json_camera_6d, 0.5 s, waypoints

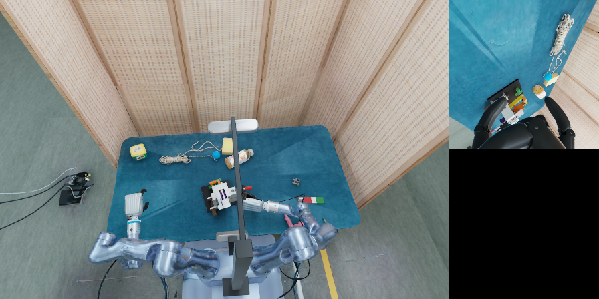R 118 251 1422, -15 -12 98, -96 25 -12, 9, tips -25 101 101, -50 111 130, -52 87 95, -55 85 65, -70 83 53. L -388 239 1279, 47 -10 88, -13 -99 -4, 50, tips 24 95 124, 45 131 140, 38 76 82, 48 74 63, 62 70 51. Camera 1406, -1 -54 -84
{"right": {"position": [0.118, 0.251, 1.422], "rotation": [0.234, 0.960, 0.154, -0.960, 0.254, -0.120], "gripper": 0.009, "thumb": [-0.025, 0.101, 0.101], "index": [-0.050, 0.111, 0.130], "middle": [-0.052, 0.087, 0.095], "ring": [-0.055, 0.085, 0.065], "little": [-0.070, 0.083, 0.053]}, "left": {"position": [-0.388, 0.239, 1.279], "rotation": [-0.872, 0.091, 0.480, -0.128, -0.991, -0.044], "gripper": 0.050, "thumb": [0.024, 0.095, 0.124], "index": [0.045, 0.131, 0.140], "middle": [0.038, 0.076, 0.082], "ring": [0.048, 0.074, 0.063], "little": [0.062, 0.070, 0.051]}}

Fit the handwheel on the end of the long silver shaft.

{"right": {"position": [0.117, 0.252, 1.420], "rotation": [0.238, 0.959, 0.155, -0.958, 0.258, -0.124], "gripper": 0.000, "thumb": [-0.026, 0.101, 0.102], "index": [-0.050, 0.111, 0.130], "middle": [-0.052, 0.087, 0.095], "ring": [-0.055, 0.085, 0.065], "little": [-0.070, 0.083, 0.053]}, "left": {"position": [-0.388, 0.239, 1.279], "rotation": [-0.873, 0.091, 0.479, -0.127, -0.991, -0.044], "gripper": 0.053, "thumb": [0.024, 0.095, 0.123], "index": [0.045, 0.131, 0.140], "middle": [0.038, 0.076, 0.082], "ring": [0.048, 0.074, 0.063], "little": [0.062, 0.070, 0.051]}}
